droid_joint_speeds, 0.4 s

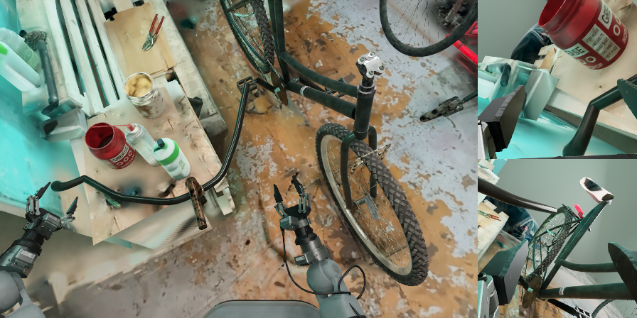R joints -85 77 14 97 -42 23 18, 453 -66 55, 93 33 16, 15 -73 66, 74. L joints 91 -59 -85 -99 2 -16 53, 395 581 148, 93 -8 -35, -32 -62 -71, 80. Camera 147 -9 997, 38 8 -92, 3 -100 -8

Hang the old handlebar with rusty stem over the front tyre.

[0.66, 0.09, -0.52, -0.95, -0.96, -0.15, 0.94, 0.42, -0.12, -0.17, 0.18, 0.28, 1.12, -0.69, -0.80, 0.33]
